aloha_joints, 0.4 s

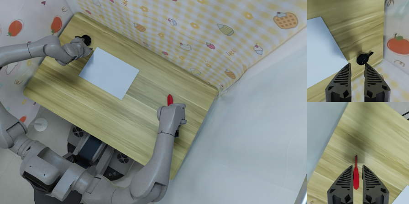R joints 85 -38 -162 -96 -80 66 -35, 451 -349 61, 2 3 -100, -53 85 1, 35. L joints -64 44 131 -102 32 -55 -55, 586 274 65, 45 24 -86, 28 88 39, 55. Camera 313 -319 1329, 14 8 -99, 50 -87 0
[-1.125, 0.772, 2.287, -1.786, 0.556, -0.957, -0.959, 0.46, 1.486, -0.666, -2.834, -1.673, -1.390, 1.154, -0.606, 0.29]

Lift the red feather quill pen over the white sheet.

[-1.122, 0.773, 2.285, -1.784, 0.554, -0.959, -0.961, 0.47, 1.490, -0.670, -2.841, -1.682, -1.396, 1.155, -0.598, 0.30]
